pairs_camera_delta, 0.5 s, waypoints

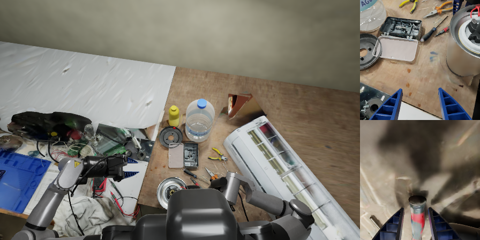R 143 397 1071, -23 42 88, -71 54 -45, 29. L -211 226 925, 76 18 63, 20 85 -48, 42. Camera 1150, -1 -49 -87

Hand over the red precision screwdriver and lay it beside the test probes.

R: position x=-1 y=+3 z=+3 rotation rx=-0.1 ry=-0.1 rz=+0.0 grip=-4 | L: position x=+0 y=+0 z=+0 rotation rx=+0.0 ry=-0.1 rz=+0.0 grip=-1
